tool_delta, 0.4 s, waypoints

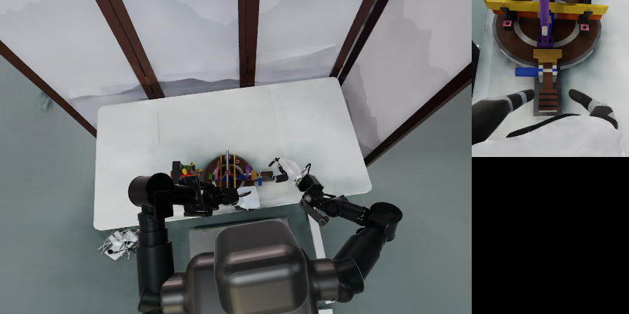R 127 1165 384, -73 68 -2, -5 -2 100, 37, tips -32 127 185, -37 179 193, -34 130 137, -57 133 135, -75 133 133. L 29 1128 215, -11 94 -32, 98 15 10, 7, tips 45 134 179, 51 159 186, 48 129 136, 70 130 131, 89 132 128. Camera 1244, -1 93 36, 100 2 0

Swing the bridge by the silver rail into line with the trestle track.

R500500500500500500505t500501500i500499500 L525487496506516505498t500500500i500500500r500500500
